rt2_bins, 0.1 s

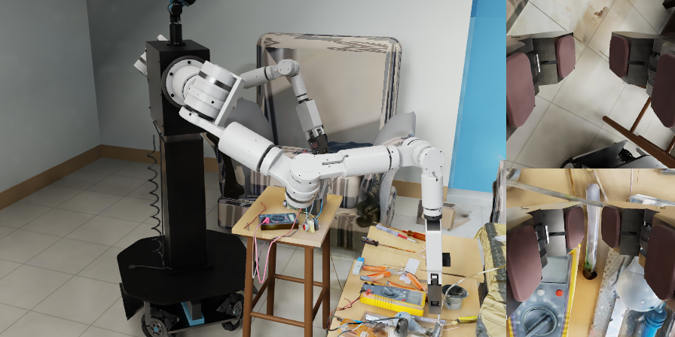R 542 -818 51, 10 -7 -99, -60 -80 0, 27. L 682 189 141, 20 -39 -90, -11 -92 38, 40. Base. Camera -378 -1900 956, 31 89 -34, 94 -33 0

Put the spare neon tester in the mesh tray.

0 125 128 123 128 131 128 171 128 128 128 128 128 128 155 128 128 128
